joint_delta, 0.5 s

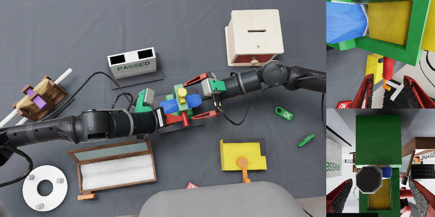R joints 17 140 -77 37 -33 -68, 400 -45 124, -9 90 -42, -100 -9 1, 93. L joints -21 138 -50 26 34 -95, 337 17 168, 7 -82 -58, 5 -57 82, 33. Camera 211 64 921, 22 -3 -98, -12 -99 0

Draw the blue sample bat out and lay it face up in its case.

R512455476538436445501 L500500500500500500501
